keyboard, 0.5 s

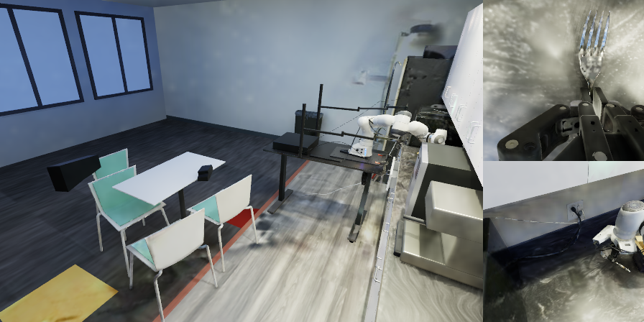R 1794 1030 2181, 3 100 -9, -24 -7 -97, 9. Camera 1048, 0 41 91, 100 0 0

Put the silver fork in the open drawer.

> a3 r4 w51 e10 x9
